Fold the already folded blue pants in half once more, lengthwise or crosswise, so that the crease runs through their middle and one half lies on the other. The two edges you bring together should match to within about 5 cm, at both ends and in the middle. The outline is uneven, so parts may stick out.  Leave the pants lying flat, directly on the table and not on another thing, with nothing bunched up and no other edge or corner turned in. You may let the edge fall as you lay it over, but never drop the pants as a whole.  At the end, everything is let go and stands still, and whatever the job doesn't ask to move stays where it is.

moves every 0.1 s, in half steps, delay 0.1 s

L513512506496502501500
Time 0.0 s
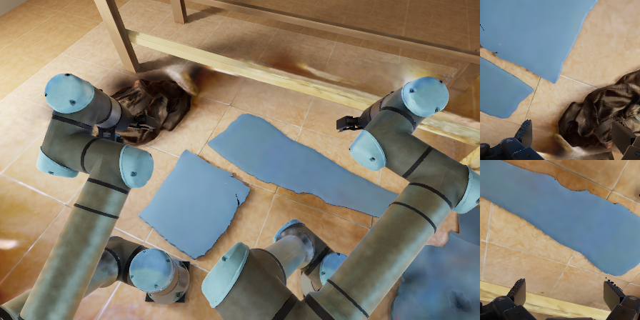C557 R584658384499588548400498502088 L417656385502588547400502502087

L550544523486506500500
L605592542470512502500
L658642547457516508500
L696680531448520515500
L720708500445522524500
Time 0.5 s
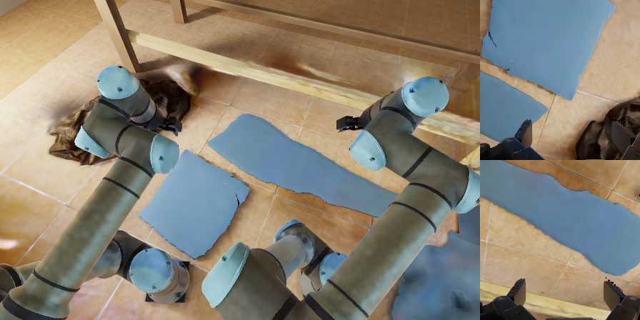C557 R584658384499588548400498502088 L438674392502596529400500509087

L644638488464516517500
L640644458465514523500
L644664430462516533500
L626646434468514531500
L596630422476514532500
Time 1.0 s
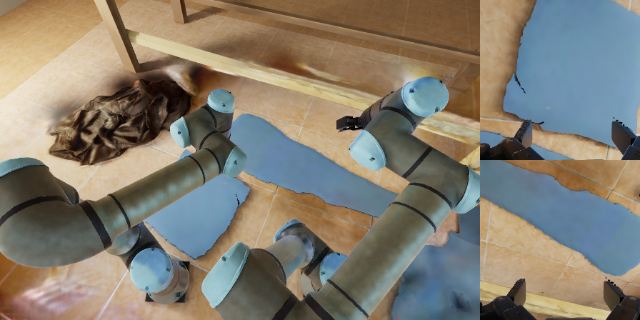C557 R584658384499588548400498502088 L476713384484599496404485525087

L584632406479514535500
L596662376474518546500
L559620399483514539500
L529574433491508523500
L510532470497504510500
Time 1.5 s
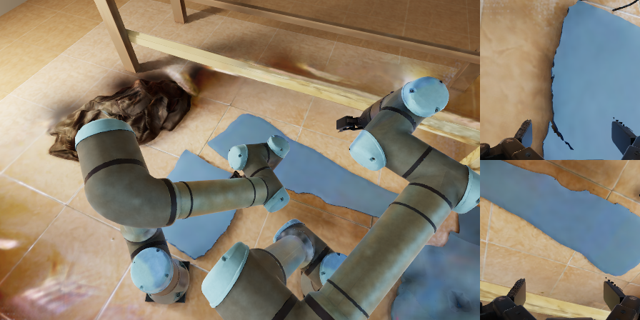C557 R584658384499588548400498502088 L493741363456588484415465539087

L503508492
hold
hold
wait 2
L498512500500500500460
L494522499500502500460
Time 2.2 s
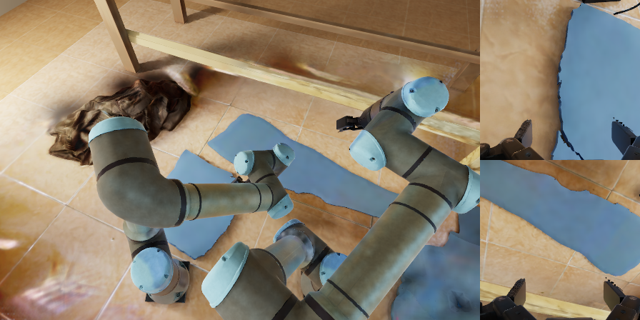C557 R584658384499588548400498502088 L494744361453587484416463540087

L490532497500502500460
L490532497500504500469
L492532497500504500484
L494526497500504500494
L490524501
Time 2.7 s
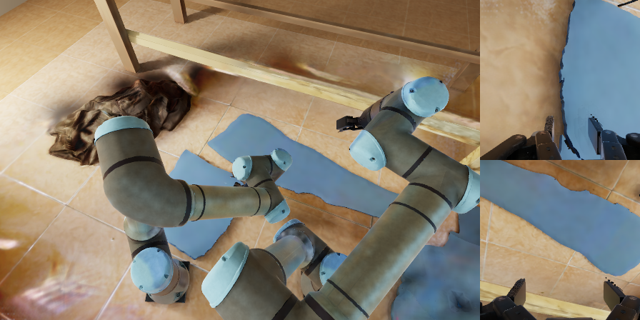C557 R584658384499588548400498502088 L493750360453587485417463542041

L486526504
L486522504
L490514503
L492508503
L494506503500500500460
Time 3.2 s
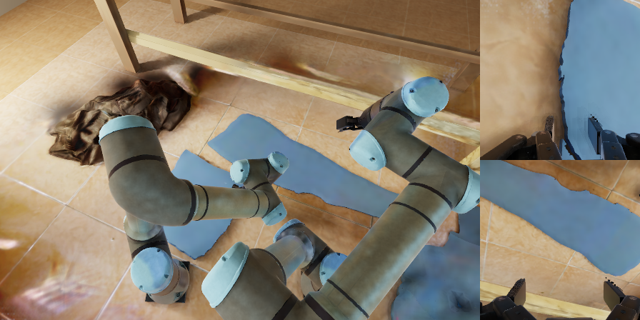C557 R584658384499588548400498502088 L491755361453587486417463542041

L496506501500500500460
L498502500500500500460
L498502500500500502475
L498500500500500502489
L498500500500500500491
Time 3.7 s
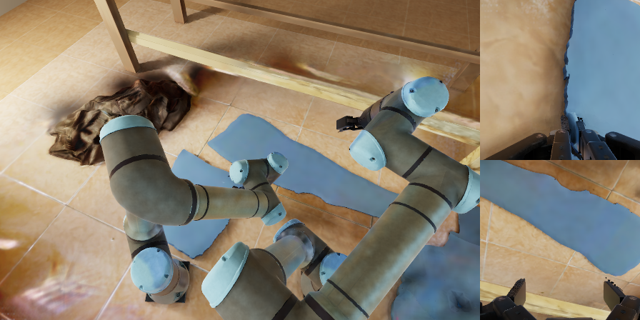C557 R584658384499588548400498502088 L490755361453587486418462542009

L496488501497500492491
L494478503494500485491
L492470503491500481491
L490470503491500481491
L492478503494500487491
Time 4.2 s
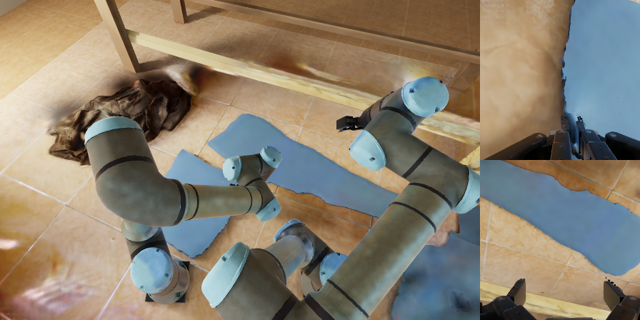C557 R584658384499588548400498502088 L489752362461590483415471544009

L492478503494500487491
L490476503492500485491
L488470504491500481491
L488470504491500481491
L492480503494500487491
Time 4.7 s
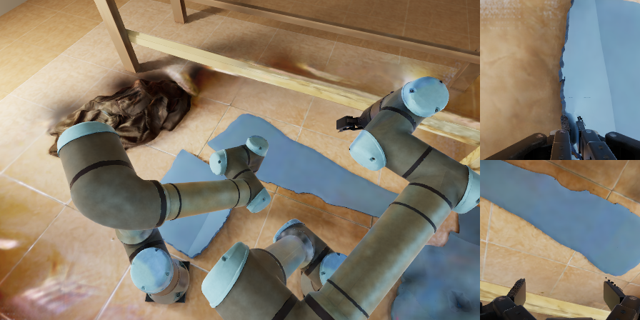C557 R584658384499588548400498502088 L487746362472593477412485545009

L491480505494500487491
L489478506492500485491
L485472506491500479491
L485472506491500479491
L490480503494500487491
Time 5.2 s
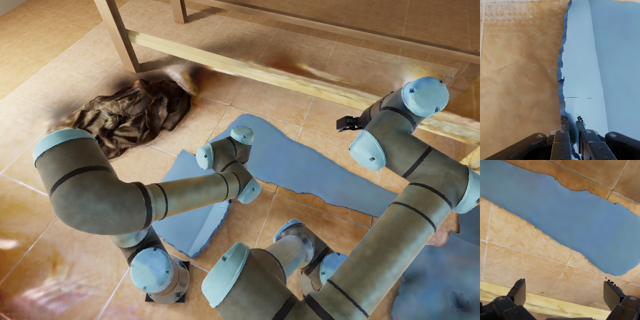C557 R584658384499588548400498502088 L484741364485595471411500545009

L496490501497500494491
hold
hold
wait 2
L494490503497500492491
L487480506494500487491
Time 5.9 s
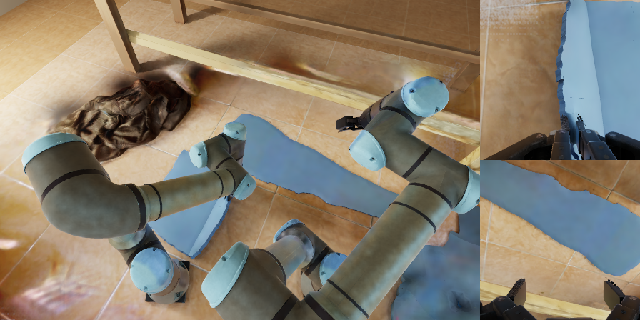C557 R584658384499588548400498502088 L483739364489595469411505545009

L481474509491500481491
L483474508491500481491
L491480507494500485491
L489480508494500487491
L485480508494500485491
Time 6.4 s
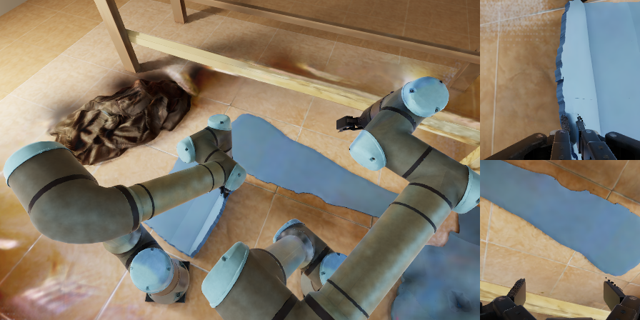C557 R584658384499588548400498502088 L480734365501593464412518545009

L481474511491500481491
L481474509491500481491
L487480508494500487491
L485482508496500486491
L485480510494500485491
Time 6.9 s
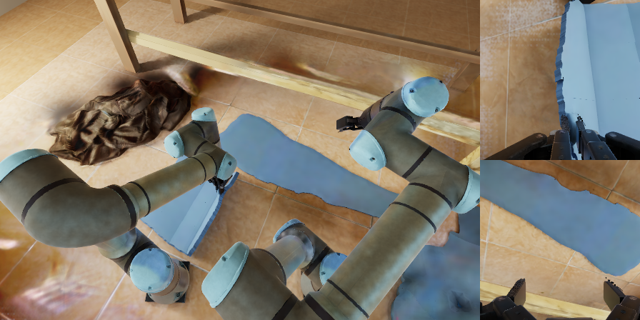C557 R584658384499588548400498502088 L476729367513590458416532543009

L479474511494500483491
L479476511492500483491
L481480509494500485491
L481480511494500485491
L479480511494500485491
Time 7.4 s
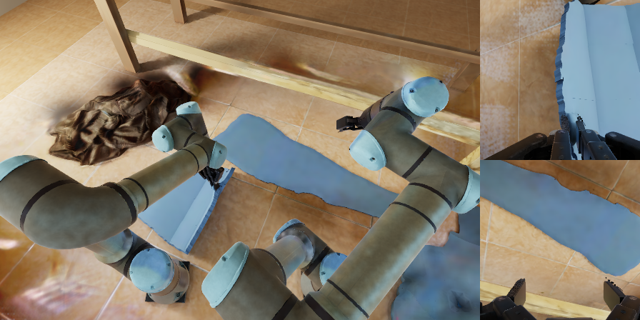C557 R584658384499588548400498502088 L472724369524585454421545541009

L478480513494500485491
L478480513494500485491
L477480511494500485491
L483484510494500489491
L481488511494500489491
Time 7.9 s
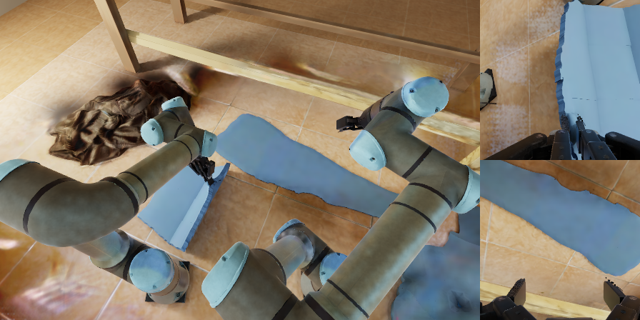C557 R584658384499588548400498502088 L467720371534579450427556538009

L479488511494500489491
L473486512494500487491
L476484513494500489491
L474486514494500489491
L474486514494500487491
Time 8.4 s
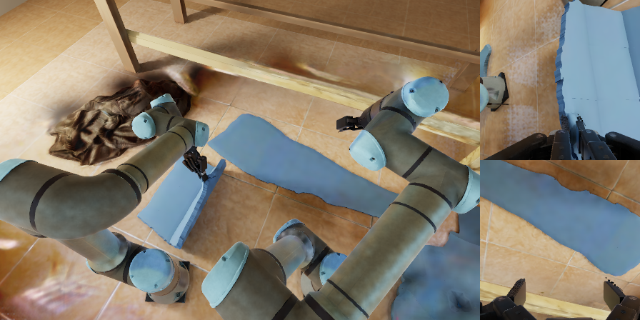C557 R584658384499588548400498502088 L462717373541574446432564536009

L479490511496500488491
L479492511497500490491
L477494511497500492491
L472494514495500491491
L472494514495500491491
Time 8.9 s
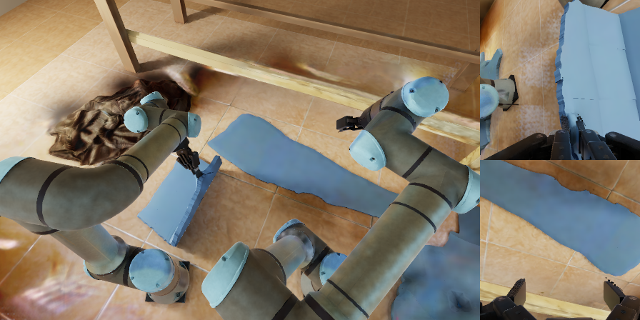C557 R584658384499588548400498502088 L456714376547568444438571533009

L470494516495500491491
L470494514497500490491
L470494514497500490491
L472494514497500490491
L472500514497500490491
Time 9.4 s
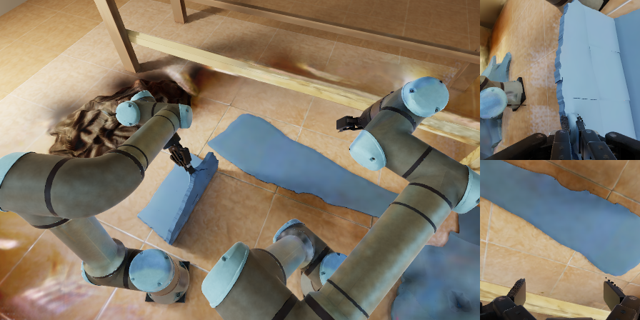C557 R584658384499588548400498502088 L450713378551563442443576531009

L472504514497500492491
L472508514497500492491
L472506514497500494491
L470508514497500492491
L470506514497500494491
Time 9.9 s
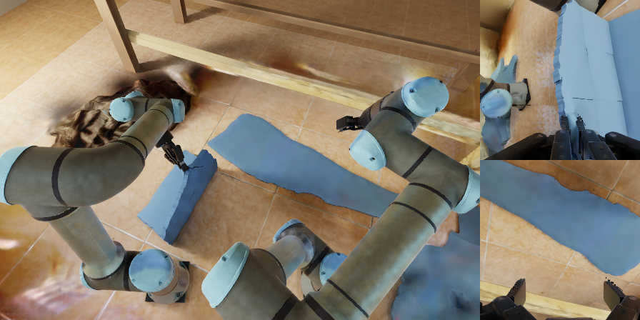C557 R584658384499588548400498502088 L444714381555558440448580529009

L470508514497500492491
L472508514497500494491
L479506511
L479508509497500496491
L477512509
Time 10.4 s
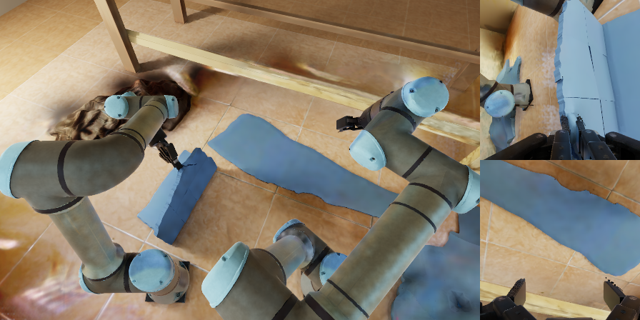C557 R584658384499588548400498502088 L437715384558554439452583527009

L473516512497500496491
L474516514
L474516514497500496491
L471518512
L473518512497500496491
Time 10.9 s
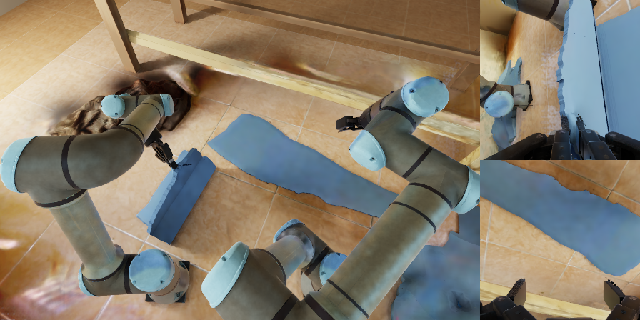C557 R584658384499588548400498502088 L432718387559552438454585526009

L473516512499500496491
L481512509
L481514509
L481518509
L477524511
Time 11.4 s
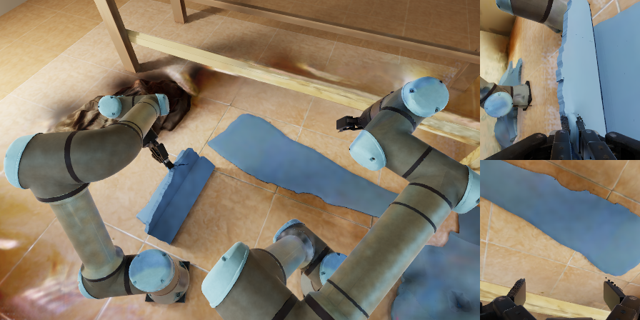C557 R584658384499588548400498502088 L427722389561549438456586525009

L477524511
L477524511
L477524511
L477524509498500498491
L477524509
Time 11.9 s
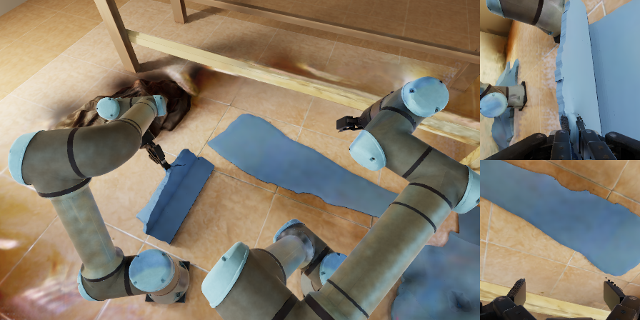C557 R584658384499588548400498502088 L423726391561549438456586525009

L483518506
L487520506
L487524508
L483530508
L483528508
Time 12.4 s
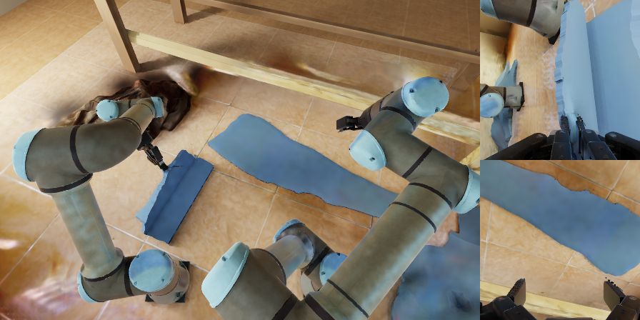C557 R584658384499588548400498502088 L418732393561548437456587524009

L485526506
L487524506
L487524506
L489522506
L489520506
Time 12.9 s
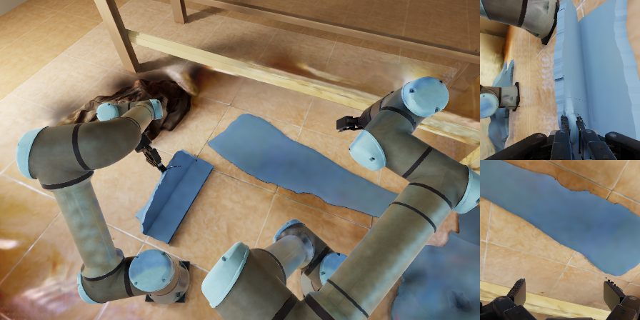C557 R584658384499588548400498502088 L415737394561548437456587524009

L490516503
L490514503
L492508503500500500540
L493506505500500500540
L487494506500500500540
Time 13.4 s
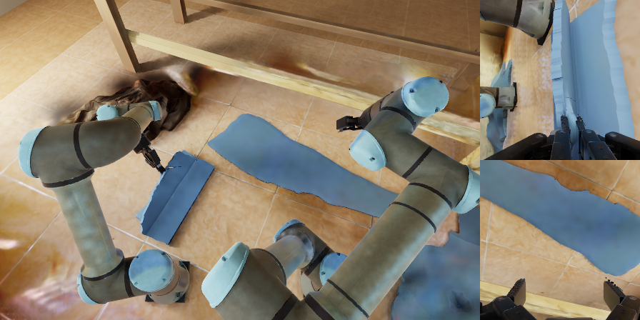C557 R584658384499588548400498502088 L414740395561548437456587524014

L481486509500500500540
L477478509500500500540
L481482509500500500540
L488490504500500500533
L496498503500500500521
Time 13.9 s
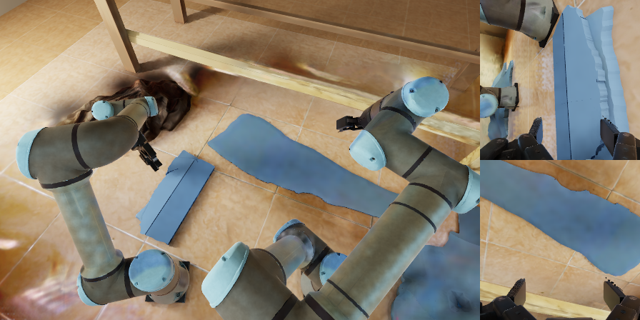C557 R584658384499588548400498502088 L410736397561549438456587524072

L498502500500502500510
hold
hold
hold
hold
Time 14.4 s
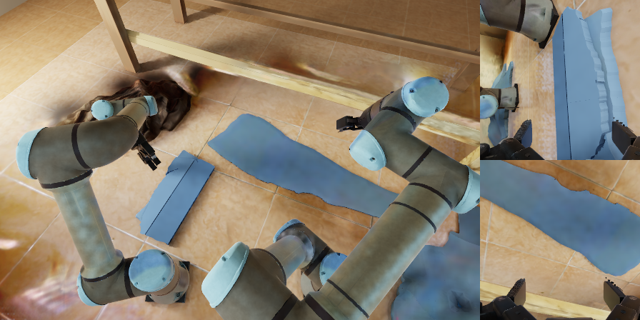C557 R584658384499588548400498502088 L410736397561549437456587525088

hold
L485474508505500509500
L451412525515502532500
L420350537524500553500
L425354530523498549500
L461420513514498526500
L488476502505500507500
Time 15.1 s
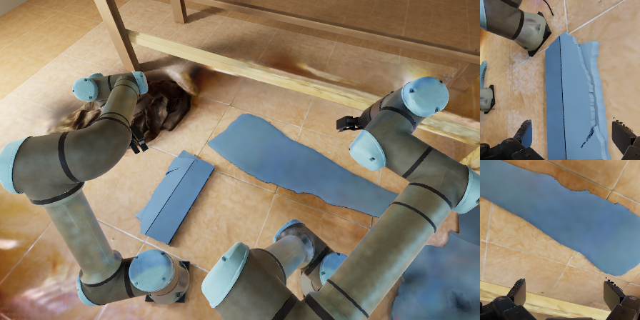C557 R584658384499588548400498502088 L398715402545570444436568534088

hold
hold
hold
hold
hold
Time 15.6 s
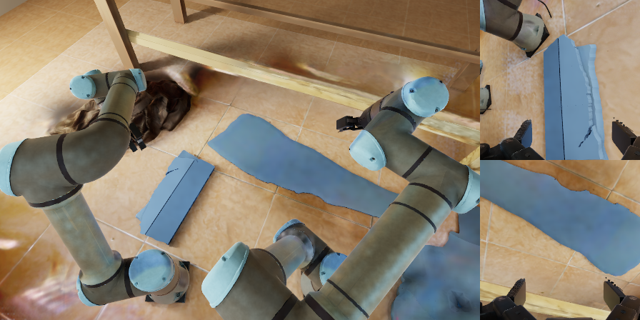C557 R584658384499588548400498502088 L397713402544571445434567535088

hold
hold
hold
hold
hold
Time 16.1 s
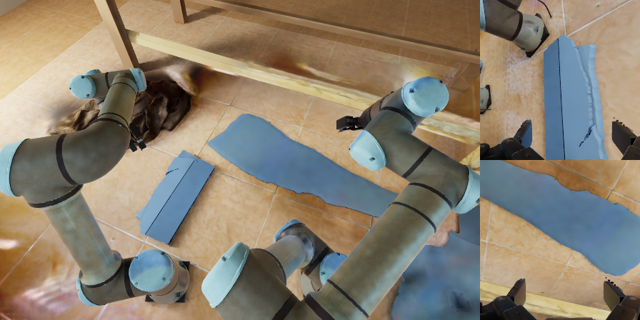C557 R584658384499588548400498502088 L397713402543572445434567535088

hold
hold
hold
hold
hold
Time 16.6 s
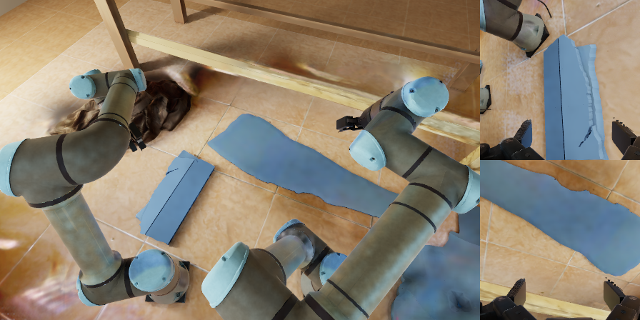C557 R584658384499588548400498502088 L397713402543572445434567535088

done
